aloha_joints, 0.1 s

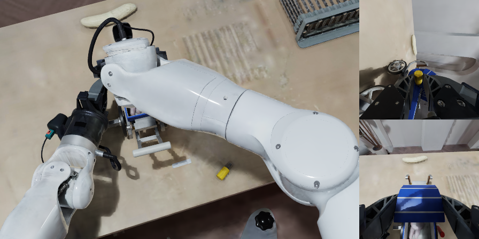R joints -7 -89 -12 -46 135 27 -51, 646 8 148, 55 -1 -84, -1 -100 0, 77. L joints 48 -55 -21 -72 -154 -8 -8, 627 74 111, 87 -44 -23, 25 0 97, 17. Camera 175 26 1003, 35 -9 -93, -26 -97 0
[0.842, -0.967, -0.373, -1.256, -2.689, -0.134, -0.138, 0.19, -0.119, -1.549, -0.202, -0.797, 2.358, 0.466, -0.888, 0.87]

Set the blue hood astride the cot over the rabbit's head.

[0.839, -0.978, -0.370, -1.255, -2.687, -0.143, -0.131, 0.02, -0.119, -1.549, -0.202, -0.797, 2.358, 0.465, -0.888, 0.70]
